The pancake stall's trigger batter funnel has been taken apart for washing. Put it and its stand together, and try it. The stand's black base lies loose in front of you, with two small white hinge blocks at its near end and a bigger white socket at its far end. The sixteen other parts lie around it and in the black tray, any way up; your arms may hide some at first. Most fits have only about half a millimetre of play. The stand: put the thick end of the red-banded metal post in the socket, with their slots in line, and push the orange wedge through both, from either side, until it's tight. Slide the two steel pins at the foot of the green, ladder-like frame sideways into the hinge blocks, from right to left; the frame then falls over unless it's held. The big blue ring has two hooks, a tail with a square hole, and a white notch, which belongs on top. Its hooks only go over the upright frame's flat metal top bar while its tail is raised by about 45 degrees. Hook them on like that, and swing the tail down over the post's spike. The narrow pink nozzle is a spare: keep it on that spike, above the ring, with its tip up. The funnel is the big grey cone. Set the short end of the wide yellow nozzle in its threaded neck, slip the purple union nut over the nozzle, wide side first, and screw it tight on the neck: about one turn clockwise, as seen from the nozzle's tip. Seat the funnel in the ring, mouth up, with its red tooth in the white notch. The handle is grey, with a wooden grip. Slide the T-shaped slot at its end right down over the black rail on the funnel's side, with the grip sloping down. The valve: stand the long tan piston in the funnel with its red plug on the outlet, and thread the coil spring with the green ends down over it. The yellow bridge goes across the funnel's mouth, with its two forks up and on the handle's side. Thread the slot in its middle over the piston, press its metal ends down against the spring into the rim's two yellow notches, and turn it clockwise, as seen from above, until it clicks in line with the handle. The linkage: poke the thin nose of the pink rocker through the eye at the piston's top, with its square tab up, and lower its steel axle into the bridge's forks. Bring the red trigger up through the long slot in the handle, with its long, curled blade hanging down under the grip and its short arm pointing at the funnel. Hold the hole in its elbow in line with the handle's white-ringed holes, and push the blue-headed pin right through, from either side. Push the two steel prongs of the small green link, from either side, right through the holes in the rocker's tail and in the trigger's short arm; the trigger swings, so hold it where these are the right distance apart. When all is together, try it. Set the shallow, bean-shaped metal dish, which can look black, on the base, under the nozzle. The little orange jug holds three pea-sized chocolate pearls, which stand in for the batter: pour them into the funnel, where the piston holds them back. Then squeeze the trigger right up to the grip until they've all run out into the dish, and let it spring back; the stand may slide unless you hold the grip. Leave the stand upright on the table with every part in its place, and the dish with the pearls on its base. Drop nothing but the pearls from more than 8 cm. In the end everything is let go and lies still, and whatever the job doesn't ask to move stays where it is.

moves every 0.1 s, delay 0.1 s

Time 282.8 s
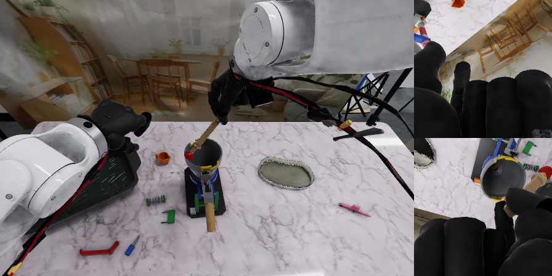C548 R507588343465585460497457410005e577506274 L460600337527594520503478598021e390597242

R500500502510486492500e499499499
R498500503510486493500e500500500
R496500502509486494500
R496501502510485493500
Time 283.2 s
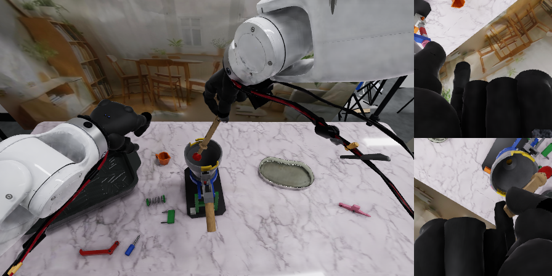C548 R507588344482593468512470405005e576504273 L460600337527594520503478598021e390597242

R496501502510486493500
R497501502510486493500
R497501502510486493500
R497501503510486493500
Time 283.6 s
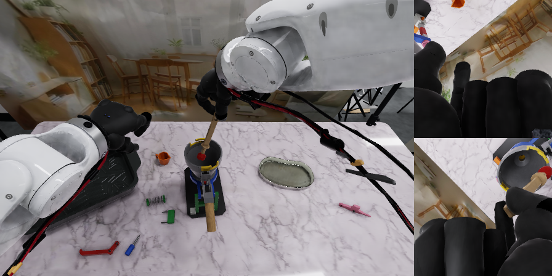C548 R505589345497598480530482406005e574503272 L460600337527594520503478598021e390597242

R497502503510486493500
R497502502510486493500
R497501502510486493500
R497501502510486493500e499500500
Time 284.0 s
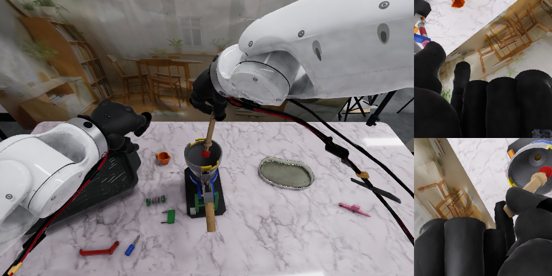C548 R504589347509600495548492413005e573501272 L460600337527594520503478598021e390597242

R497501502510486492500e499500500
R494502501507490495500
R492501501505494497500
R492501501504495497500
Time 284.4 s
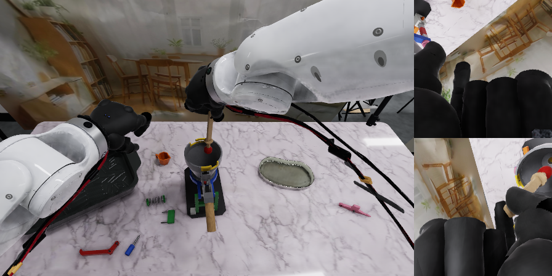C548 R502589347516598508560497420005e571501272 L460600337527594520503478598021e390597242

R493501501503495498500
R493501502503495498500
R493501502503496498500
R495500502503497498500
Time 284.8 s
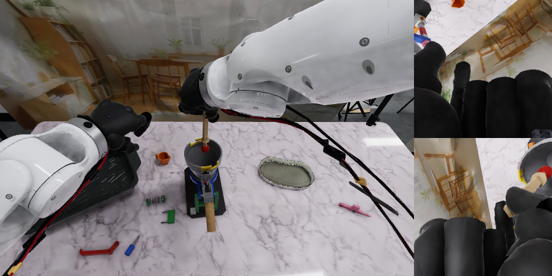C548 R499590347519597513565498424005e569501272 L460600337527594520503478598021e390597242

R498499502
R499499502
R500499502
R500499501
R500498502
R500499502
hold
hold
R500499501
R500499501
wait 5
L499515500498498504516
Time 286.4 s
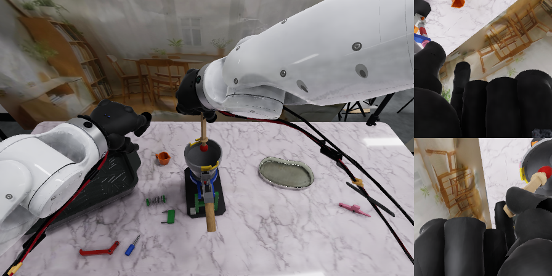C548 R498590348519597515566499425005e568501273 L460600337527594520503478598021e390597242

L498530500496496507516
L501536499495495507509
L501536500495495507500
L501537500495496507500
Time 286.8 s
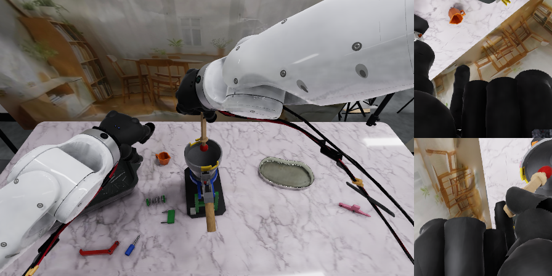C548 R498590348519597515566499425005e568501273 L459612337515597517499483599036e393599243

L500536500495496507500
L500536499495495507500
L500537499496495507500
L500536499496495507500
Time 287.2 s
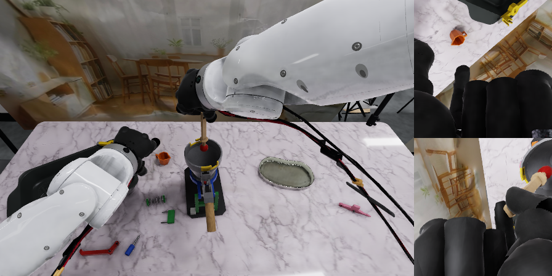C548 R498590348519597515566499425005e568501273 L458625338503599513493487599036e397603245

L500537499495495507500
L500538499495495507500
L499536499495495507500
L500536499495495507500
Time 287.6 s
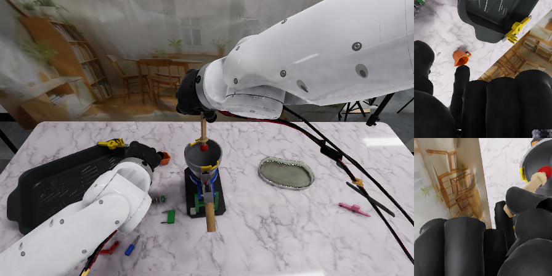C548 R498590348519597515566499425005e568501273 L457640337492599506487493599036e403607246

L500536500496495507500
L500534499496496506500
L499522499497498504500
L499517500497498504500
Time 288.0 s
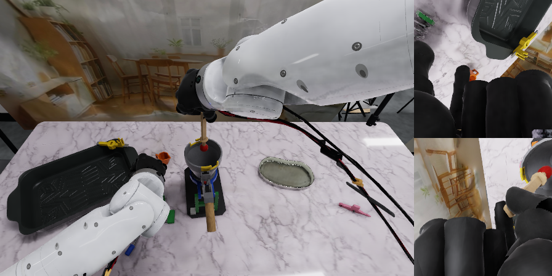C548 R498590348519597515566499425005e568501273 L457652337484599501482496598036e408610248

L499517501498497504500
L500517500498497503500
L500515500498498503500
L500511500
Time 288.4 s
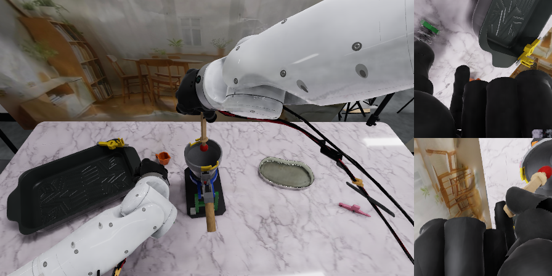C548 R498590348519597515566499425005e568501273 L457657338479598498479497598036e411611249

L500510500499499502500
L500509500
L501509500499499501500
L500508500499498502500
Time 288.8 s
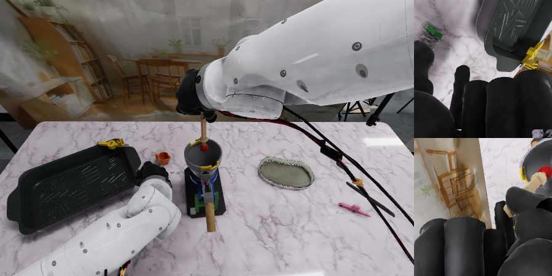C548 R498590348519597515566499425005e568501273 L456661337476597497478498597036e413612250

L500507500
L501504500
hold
hold
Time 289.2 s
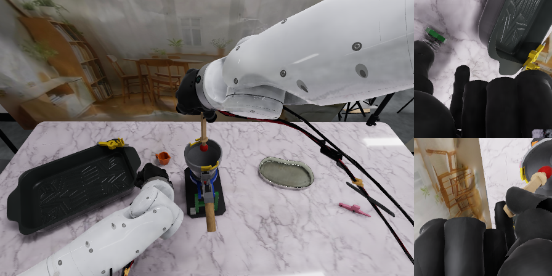C548 R498590348519597515566499425005e568501273 L456662337475597496476498597036e415612250

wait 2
R499513501499501500500
R498526501
R499534499
R501534499
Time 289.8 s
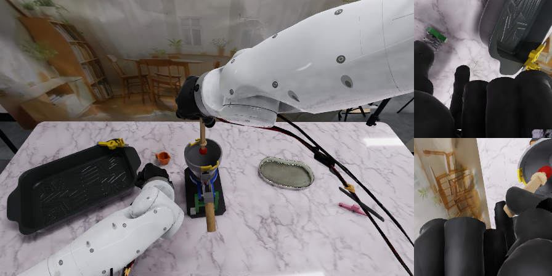C548 R497598348519597515565499424005e566504276 L456663337475597496476498597036e415612250

R501532500
R501527500e500517513
R500521500e502515511
R500512499
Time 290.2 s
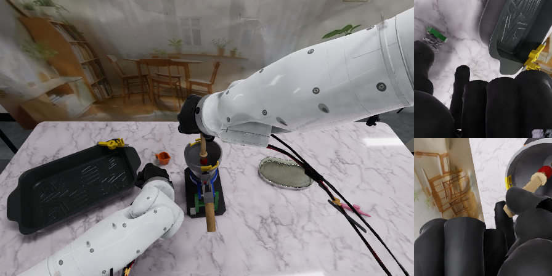C548 R498608348520597515566498425005e565509281 L456663337475597496476498597036e415612250

R500509500
R500510500
R500511500
R500510500
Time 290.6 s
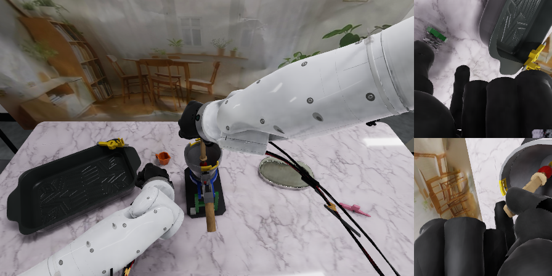C548 R498612348519597515565498424005e565512283 L456663337475597496476498597036e415612250

R500508500
R501508500
R501508500
R501507500
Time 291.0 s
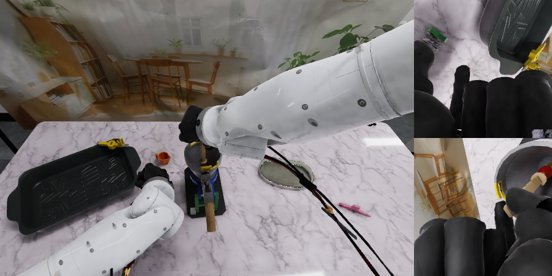C548 R498615348519597515565498424005e564514284 L456663337475597496476498597036e415612250

R500504500
hold
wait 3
R500504499
R500507499499501500500
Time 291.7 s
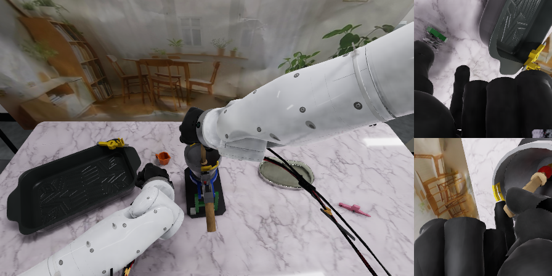C548 R498616348519597515565498424005e564515285 L456663337475597496476498597036e415612250

R500507499
R500506500
R500507500
R501506500
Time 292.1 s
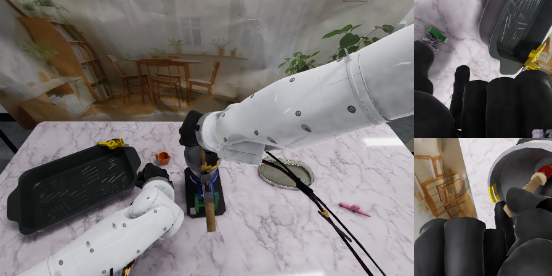C548 R497619348519597514565498424005e563516286 L456663337475597496476498597036e415612250

R501506500
R500507501
R500507500
R500506500
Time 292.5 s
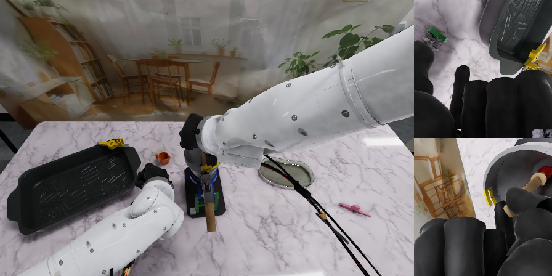C548 R497621348519597513565498424005e562518287 L456663337475597496476498597036e415612250

R501507500
R501506500
R501504499
R500500500
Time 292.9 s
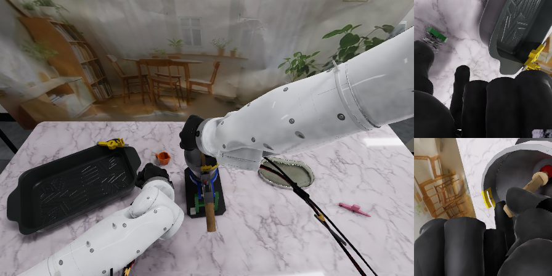C548 R497622348519597514565499424005e562519287 L456663337475597496476498597036e415612250

R500500500500500500500
hold
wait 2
R500501499500500500514
R500501499500500500507
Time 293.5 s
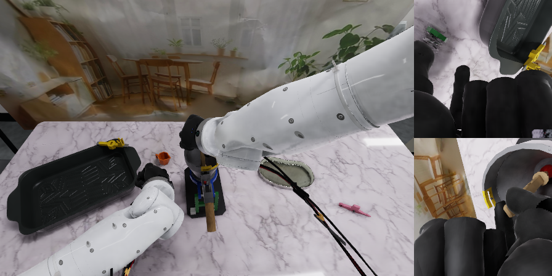C548 R497622349519597515565499424005e562519287 L456663337475597496476498597036e415612250

hold
hold
hold
hold
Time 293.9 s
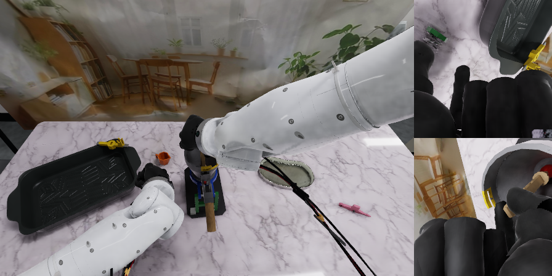C548 R497622348519597515565499424006e562519287 L456663337475597496476498597036e415612250

hold
R501499500500500500513
R502498501500500500513
R502496502500500500505
R503495503
R498485499
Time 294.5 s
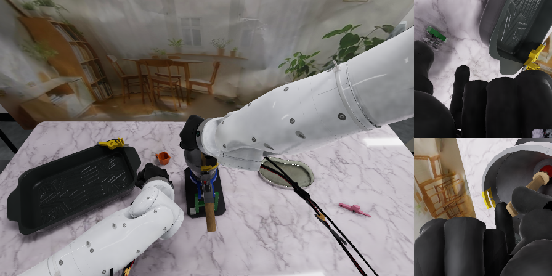C548 R498622349519597514565499424013e562517287 L456663337475597496476498597036e415612250

R492476494
R487471491
R486471490
R491482494
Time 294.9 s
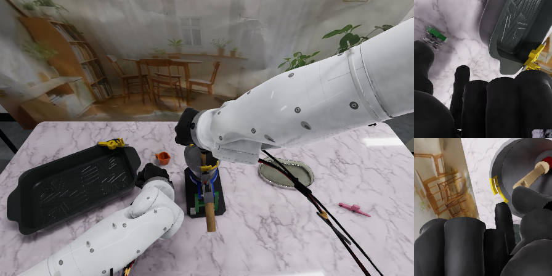C548 R494612345519597514565498424013e562513284 L456663337475597496476498597036e415612250

R496492499
hold
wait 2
L494509498498499499500
L489518496497498498500
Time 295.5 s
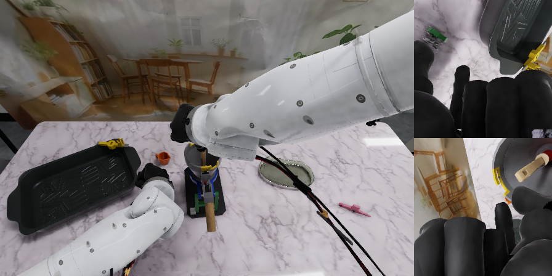C548 R493611345519597515565499424013e562511283 L457663338476597495476499597036e415612250

L490514496498498499500
L491513496498498500500
L491513497
L492511497
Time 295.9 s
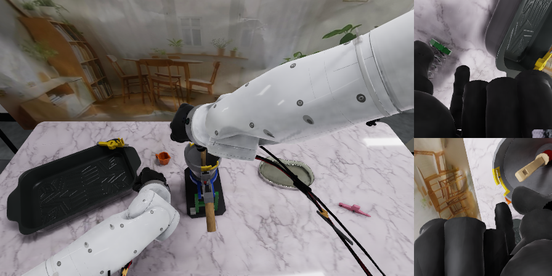C548 R493610345519597515565499424013e562511283 L453669336477597493474501597036e414612248

L493510498
L494510499
L493510497
L494507498
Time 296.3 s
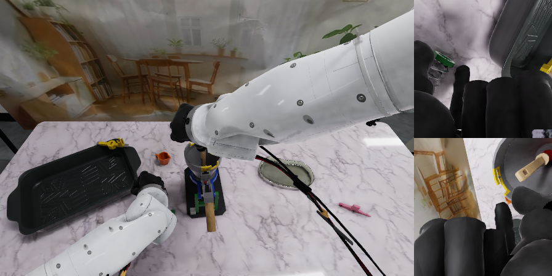C548 R493610345519597515565499424013e562511283 L451673336477597493474501597036e413613247

L494506498
L498505499499499499490
L501504500499499499490
L503503501500500500477
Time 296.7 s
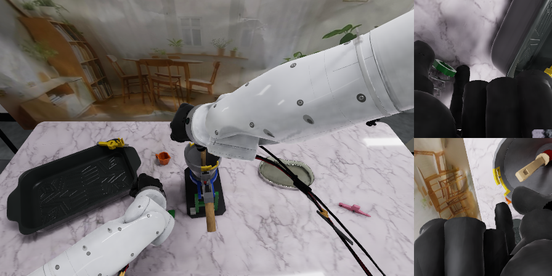C548 R493610345519597515565499424013e562511283 L451675335478597492474502596031e413613247

L504502501500500500480
L502501501500500500491
L501501500500500500491
L500501499500500500491
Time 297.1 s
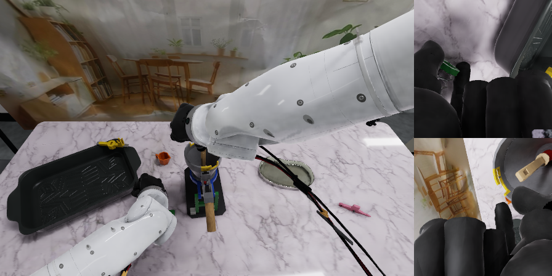C548 R493610345519597515565499424013e563511283 L452675336478597492474502596023e414613247

hold
R496501495502492502524 L499489499
R492502489504485504524 L499477499
R494506485504482504513 L502470501500502497490
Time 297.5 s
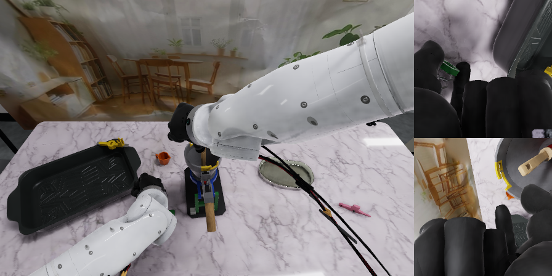C548 R491610344514597520573504431034e564512283 L451671335477597491474503597023e412612247

R494506485503482504500 L504469502499505493490
R494507485503483504500 L505474500499508489490
R493506486504483504500 L507478501499511486490
R493506486504482504500 L507483499498512485490
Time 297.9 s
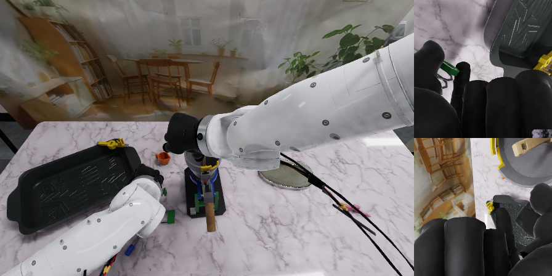C548 R487611338501596529588513454036e568513283 L455661335492599491486508599023e406609246

R493506486504482505500e511512504 L506482500499511485490
R494506488504483505500e510513505 L505482500499511485490
R493506488504483504500 L505482500498511486490
R493505488504483504500 L505483500498511486490
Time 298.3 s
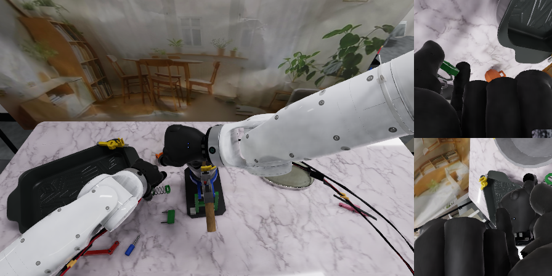C548 R483612333486593533596521480036e571517285 L458655335512598487506512599023e398605242

R493504488504483505500 L506482500499511485490
R492505488504482505500 L505483500498511486490
R492505489505482504500 L504484500498510486490
R492505489505483504500 L504484501498510486490
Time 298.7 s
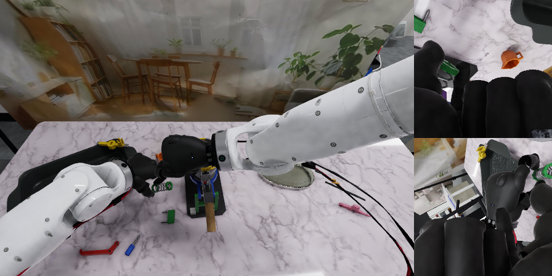C548 R480613328471589534596529507036e571522287 L463648334531593480526512596023e394601241

R491505488504482504500e499517508 L504485501498511486490
R495504493502490502500e501512505 L504485502498511486490
R498501499 L504484502498510486490
L501490503499505492490
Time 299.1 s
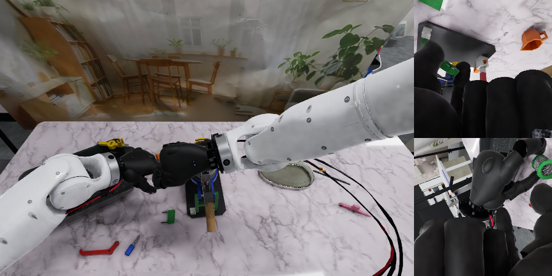C548 R478614325463587532592531522036e570526289 L466642333546584471544508590023e393600242

L501492503500505493490
L505490500499508490490
L503490502499506491490
L501494502499503495490
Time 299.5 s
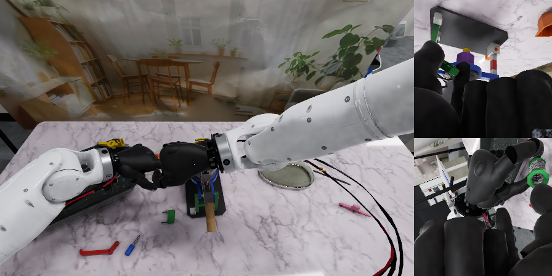C548 R478614325463587532592531522036e570526289 L467638333552578465552503585023e393599244

L502494501499503496490
L503493501499504495490
L503493501499504494490
L503494500499504493490
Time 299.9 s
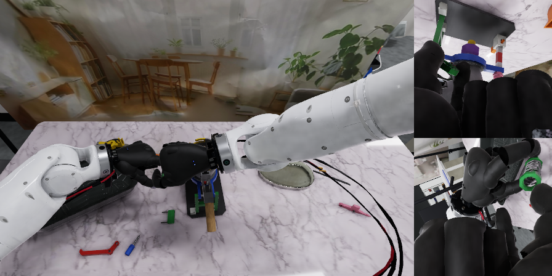C548 R478614325463587532592531522036e570526289 L468636334555574462557501582023e394600247

L503494500499505494490
L501497500500503497490
hold
hold
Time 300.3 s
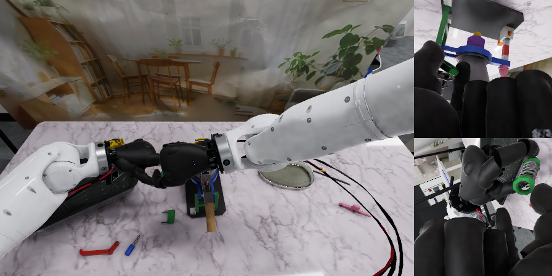C548 R478614325463587532592531522036e570526289 L469634334558571459560498580023e395600248

hold
R497507505501499501500
R494513509502499501500
R496511507
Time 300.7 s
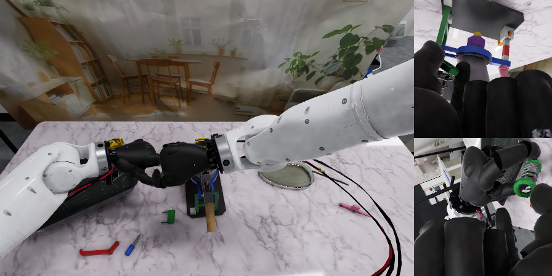C548 R477616326462586533592532523036e570528290 L469634333558571459560498580023e395600248

R496508506501500501500
R495508507
R495509506501499500500
R496506505
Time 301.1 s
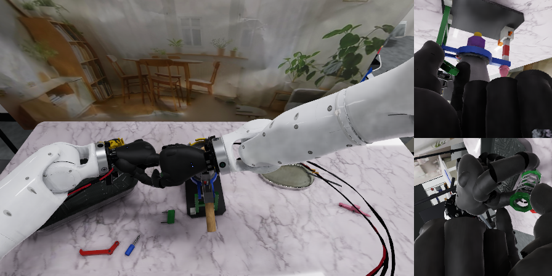C548 R475620328461586533592533523036e568532292 L469635333558571459560498580023e395600248

R497505504
R497505504
R498504501501500500492
R499503498501500500492
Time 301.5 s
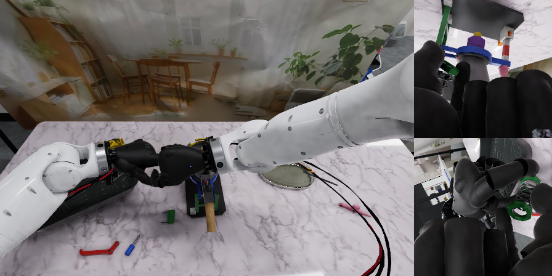C548 R474621330461585534592533524036e566534292 L469634334558571459560498580023e395600248

R499503496500500500478
R500504496500500500481
R500503497500500500492
R500502497500499499492
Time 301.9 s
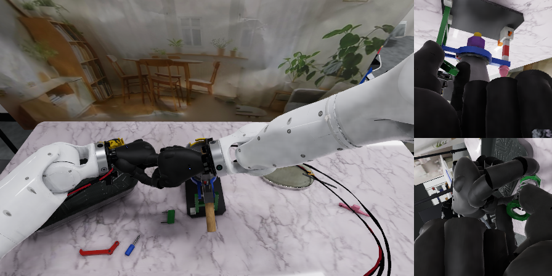C548 R474622329460585535591533523023e566534292 L469635333558571459560498580023e395600248

R500502498500499499492
R500502498
R500502498
R500502498
R500502498
R500501498
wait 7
R500501499499500500514
R500501499499500500513
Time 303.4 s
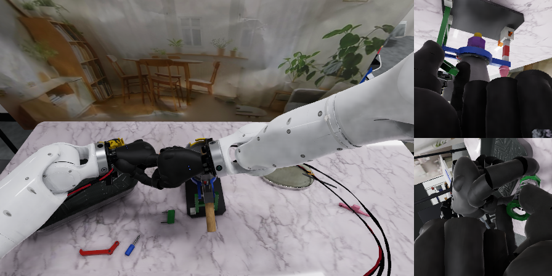C548 R474622329461585535592532524023e566534292 L469635333557571459560498580022e395600248

R500501499500500500507
R500498503
R500497504
R500497505
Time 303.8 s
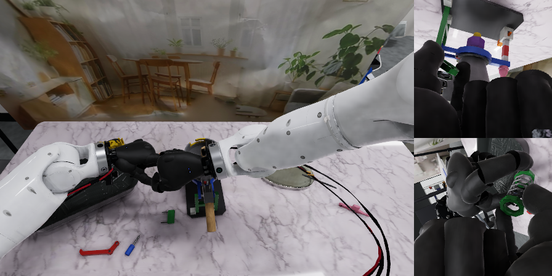C548 R474623327461586533592532524027e566534293 L469635334558571459560498580022e395600248

R499500503
R498502502500502501500
R499501501
R499499503
R500498505
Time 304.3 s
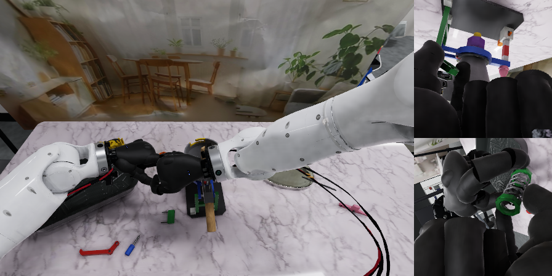C548 R474624326461586533592532524027e566535293 L469635334558571459560498580022e395600248

R500497505
R500497505
R500497506
R500497506
R500497506
R500497506
R500497506
R500498504
R500498503
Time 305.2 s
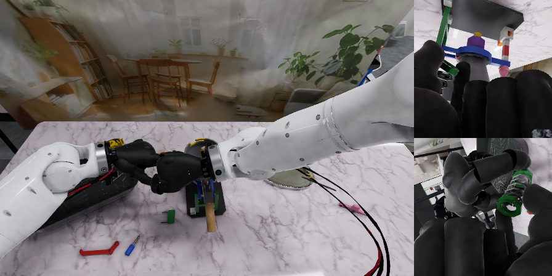C548 R474624327461586534592532523027e566535293 L469635334558571459560498580022e395600248

R500499502
hold
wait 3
R500499501501500501481
R500498501501500501481
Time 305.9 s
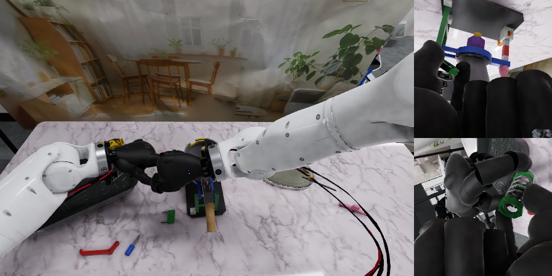C548 R474624327461585534592533523023e566535293 L469634334558571459560498580022e395600248

R500499501500500500492
R500499501500500500493
R500499501500500500493
hold
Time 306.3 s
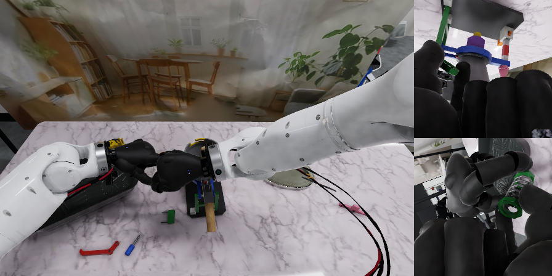C548 R474624327461585534591533523023e566535293 L469634334558571459560498580022e395600248

L500500500500500500514
L500500500500500500510
hold
hold
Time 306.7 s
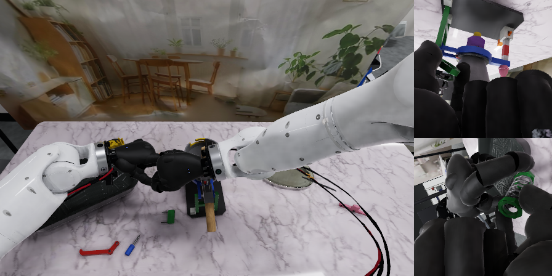C548 R474623328461585534591533523023e566535293 L469634334558571459560498580025e395600248

hold
hold
L499501501500500500511
L498502502500500500511
L497503503500500500505
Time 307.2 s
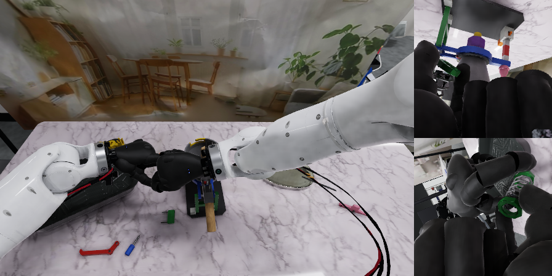C548 R474623328461585534591533523023e566535293 L469635334558570459560498580033e395600248

L497503503
L492489507
L487475510e487482509
L483467512e485478510
